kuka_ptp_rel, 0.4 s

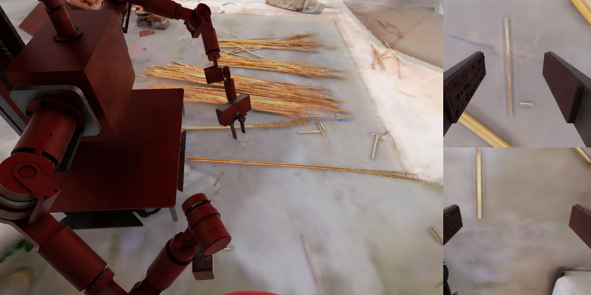R joints 141 -57 -103 -102 51 141 26, 322 -414 218, 3 -2 -100, 1 -100 2, 94. L joints -156 -76 -152 -77 -58 40 -34, 470 169 75, 19 -22 -96, -77 -64 -1, 48. Camera 352 -623 951, 3 63 -78, 100 -5 0

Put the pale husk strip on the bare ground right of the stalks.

L: PTP_REL {A1 0.06, A2 0.91, A3 -0.24, A4 0.43, A5 -0.53, A6 -0.80, A7 0.46}
L: GRIP(48.4)
